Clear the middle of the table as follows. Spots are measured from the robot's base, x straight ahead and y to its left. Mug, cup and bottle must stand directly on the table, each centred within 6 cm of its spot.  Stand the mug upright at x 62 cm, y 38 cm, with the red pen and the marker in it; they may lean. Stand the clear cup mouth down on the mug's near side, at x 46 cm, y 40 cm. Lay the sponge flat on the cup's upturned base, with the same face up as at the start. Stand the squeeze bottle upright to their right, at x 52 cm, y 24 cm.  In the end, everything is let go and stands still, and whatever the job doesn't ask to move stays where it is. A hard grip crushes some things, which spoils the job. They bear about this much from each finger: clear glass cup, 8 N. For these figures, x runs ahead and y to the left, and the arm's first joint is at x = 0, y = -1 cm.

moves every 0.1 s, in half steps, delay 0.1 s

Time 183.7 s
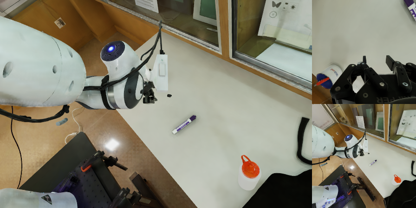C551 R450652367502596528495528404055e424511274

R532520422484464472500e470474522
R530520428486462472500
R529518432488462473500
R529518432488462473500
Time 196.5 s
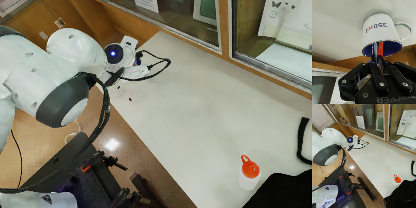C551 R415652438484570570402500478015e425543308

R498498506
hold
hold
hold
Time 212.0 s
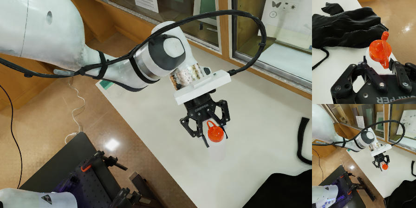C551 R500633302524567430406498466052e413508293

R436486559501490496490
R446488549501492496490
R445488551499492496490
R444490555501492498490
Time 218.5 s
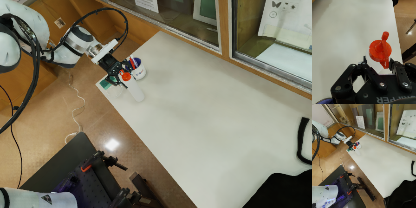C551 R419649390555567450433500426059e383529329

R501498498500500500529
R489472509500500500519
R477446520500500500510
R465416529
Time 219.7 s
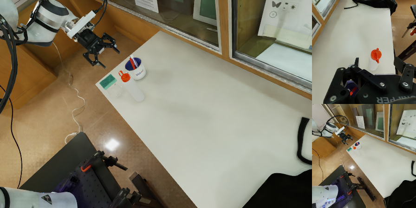C551 R411616400558567453434505425088e377519325

R490488478491502508500
R489492477491502508500
R489492477492502506500
R492492480492502504500
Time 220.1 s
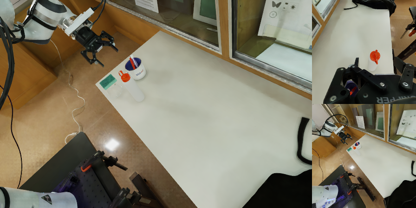C551 R411616399557567452433502425088e376518325

R496492488
R496492492
R499492497
R500494500
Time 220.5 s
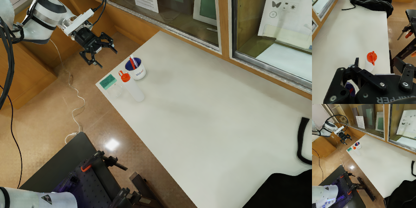C551 R410615397556566450433500426088e376518324

R502496501
hold
hold
hold
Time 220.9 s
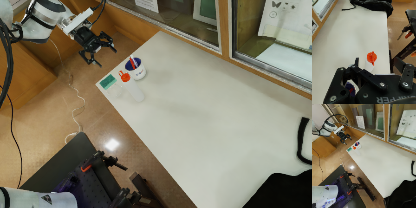C551 R410615397556566450433500426088e376518324

hold
hold
hold
hold
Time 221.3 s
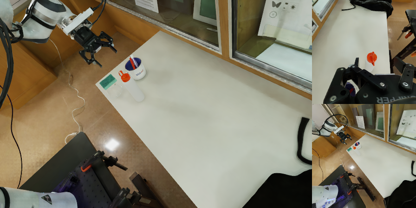C551 R410615397556566450433500426088e376518324

hold
hold
hold
hold
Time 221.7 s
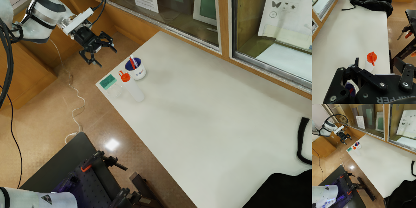C551 R410615397556566450433500426088e376518324

hold
hold
hold
hold
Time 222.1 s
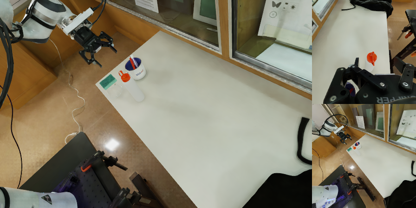C551 R410615397555566450433500426088e376518324

done
